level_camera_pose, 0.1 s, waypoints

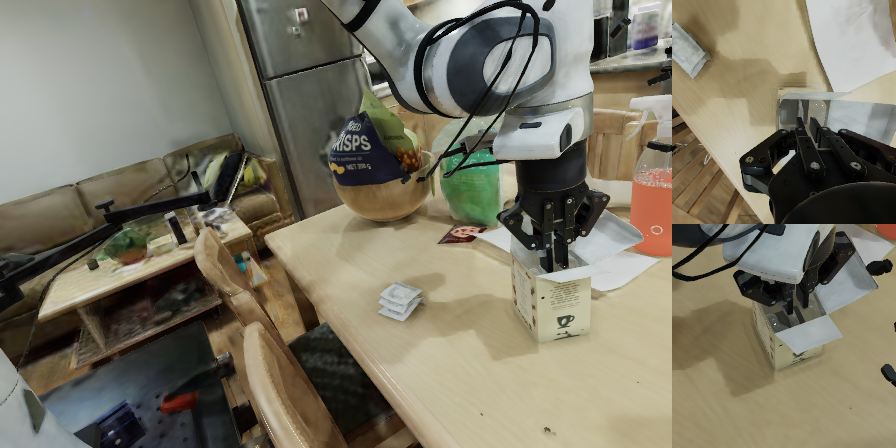R 225 312 458, 3 100 0, 100 -3 4, 15. Camera 416, -9 39 92, 97 23 0
R556578364503600500600497504015

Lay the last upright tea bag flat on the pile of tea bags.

R556582364513599500599487501015
